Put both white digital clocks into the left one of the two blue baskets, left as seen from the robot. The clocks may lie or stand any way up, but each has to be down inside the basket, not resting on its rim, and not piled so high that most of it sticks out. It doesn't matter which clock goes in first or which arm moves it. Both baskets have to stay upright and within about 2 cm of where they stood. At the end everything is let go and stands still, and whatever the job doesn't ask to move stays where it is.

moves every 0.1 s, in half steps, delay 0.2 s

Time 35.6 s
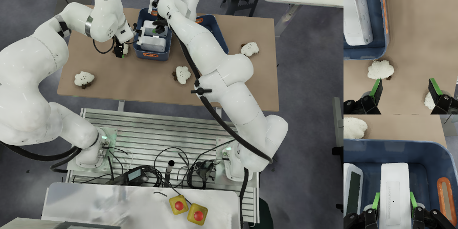C574 R477763454442581506512501599047e549682338 L443739402500600500489500401082e391638299

R500502498500500500516
R500486498500498500508
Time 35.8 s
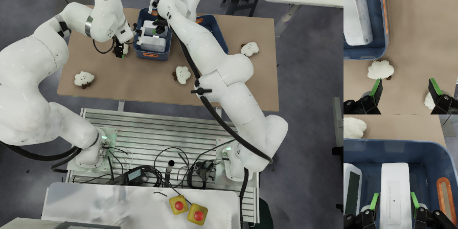C574 R477763454442581507512500599057e549682338 L443739402500600500489500401082e391638299

R500470498
R502442496
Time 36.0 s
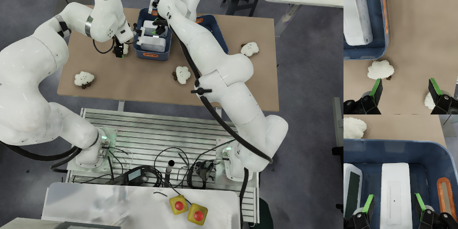C574 R477763454442581507512500599069e550682338 L443739402500600500489500401082e391638299

R504430496
R520418496498500500513
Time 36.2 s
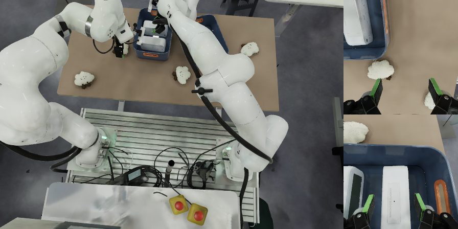C574 R477759454442581507512500599069e550681337 L443739402500600500489500401082e391638299

R537416495498500498513
R555432492498500500510
